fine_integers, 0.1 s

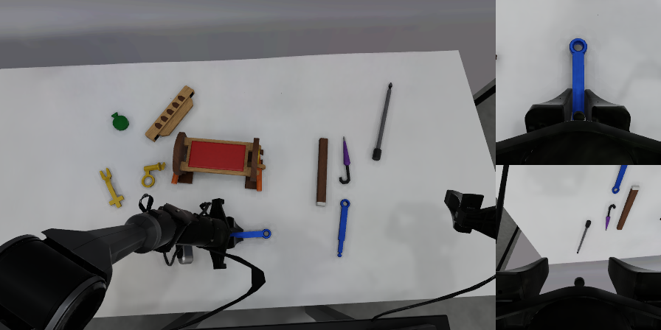R 266 -331 300, 55 -7 -83, 13 99 1, 78. L 256 44 23, 1 -51 -86, -100 -3 0, 14. Camera 177 18 774, 31 -1 -95, -3 -100 0
26596,-33125,30044,1672,25486,-423,7790,25568,4359,2316,19472,-18957,5364,1367

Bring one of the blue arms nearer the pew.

26597,-33126,30042,1670,25495,-425,7766,25281,4455,1731,19477,-18957,5182,0
